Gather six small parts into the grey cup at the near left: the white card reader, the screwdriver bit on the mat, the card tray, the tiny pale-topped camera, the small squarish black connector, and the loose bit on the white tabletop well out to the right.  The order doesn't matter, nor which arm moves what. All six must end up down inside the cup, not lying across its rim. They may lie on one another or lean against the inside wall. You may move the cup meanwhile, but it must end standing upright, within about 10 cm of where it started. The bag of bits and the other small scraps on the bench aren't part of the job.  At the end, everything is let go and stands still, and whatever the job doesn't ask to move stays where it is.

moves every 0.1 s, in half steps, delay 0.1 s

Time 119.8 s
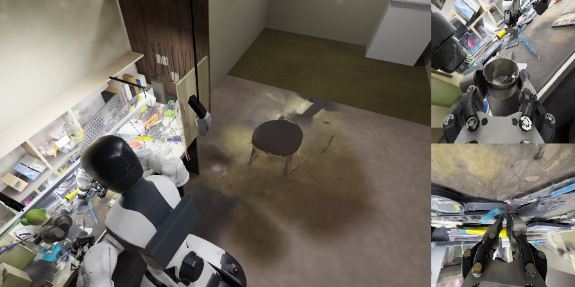C549 R300826423458591493498491400006e398778462 L328811361446509584574552542059e404773248

R498498501
hold
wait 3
R503494498500494507494
R507488496502488513494
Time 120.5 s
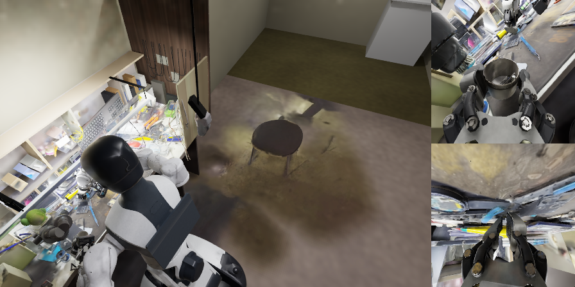C549 R300826423457590493498491400006e399778463 L328811361446509584574552542059e404773248

R524480486505472518494
R540472473508456523494
R560470445507450517494
R576472423504448509494
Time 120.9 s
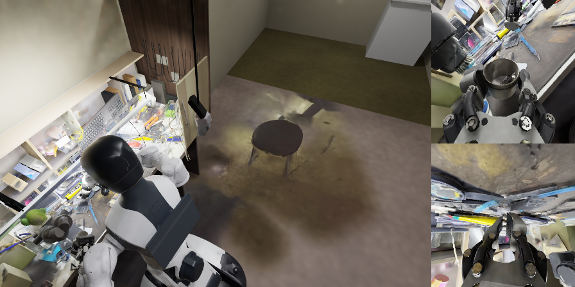C549 R305820419447584485522496403006e405780469 L328811361446509584574552542059e404773248

R578472401501456502494
R576474398502466496494
R569468388502470499494
R564462384499472503494
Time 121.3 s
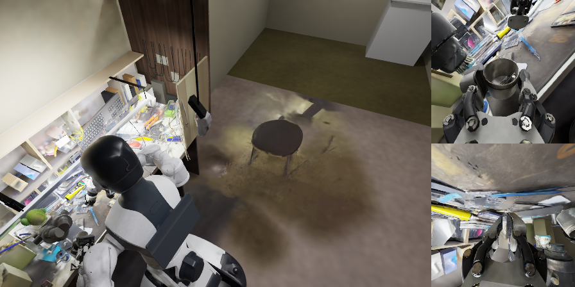C549 R320814400452583472549498413006e407779471 L328811361446509584574552542059e404773248

R562462384497474502494
R559460383495476503494
R546472385496482505494
R537484386496486505494e455486455
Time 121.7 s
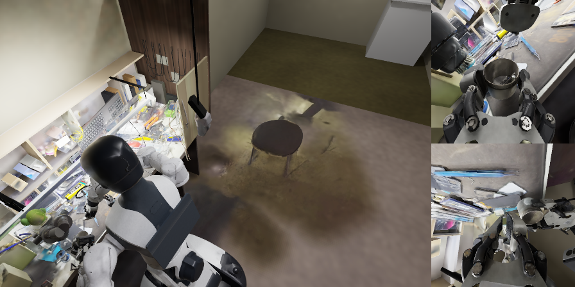C549 R331806377455581462562498422006e401778465 L328811361446509584574552542059e404773248

R524498414496492505494e467488465
R514504442498496504494
R505506475
R502504489
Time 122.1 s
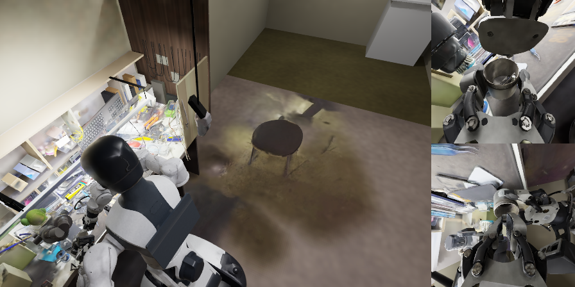C549 R335805362454579458566498425006e395777459 L328811361446509584574552542059e404773248

hold
hold
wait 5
R496510498
R491520494
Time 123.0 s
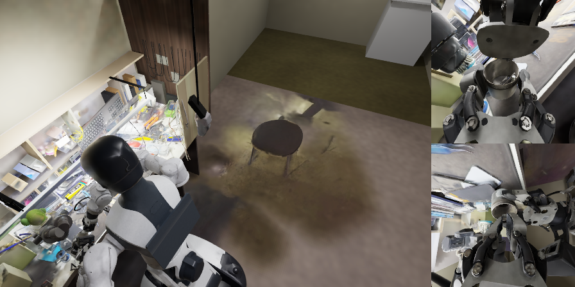C549 R334806361454579458566498425006e395777458 L328811361446509584574552542059e404773248

R490524492
R493522493
R495512496500498500514
R499504498500498500509
